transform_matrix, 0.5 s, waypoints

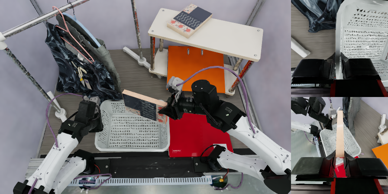R 166 -51 287, 34 86 -39, 89 -42 -15, 22. L 181 249 94, 55 -10 -83, -1 -99 11, 16. Camera -175 4 961, 51 2 -86, -2 -100 -3
right matrix: 0.290 0.894 0.342 0.166 0.298 -0.424 0.855 -0.051 0.909 -0.146 -0.389 0.287; gripper: 0.022
left matrix: 0.834 -0.012 0.551 0.181 0.051 -0.994 -0.098 0.249 0.549 0.110 -0.828 0.094; gripper: 0.016

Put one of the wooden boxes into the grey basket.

right matrix: 0.062 0.971 0.231 0.187 0.340 -0.238 0.910 -0.008 0.938 0.022 -0.345 0.278; gripper: 0.000
left matrix: 0.834 -0.012 0.551 0.181 0.051 -0.994 -0.098 0.249 0.549 0.110 -0.829 0.094; gripper: 0.000
